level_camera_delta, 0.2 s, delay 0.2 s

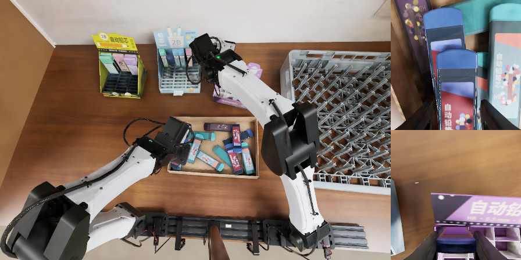R 52 622 467, 21 78 59, 95 -3 -30, 30. L -108 708 211, 11 94 31, 94 1 -34, 37. Camera 750, -7 93 37, 100 7 0

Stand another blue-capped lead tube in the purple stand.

R500500499500499500515 L500500500500500500485
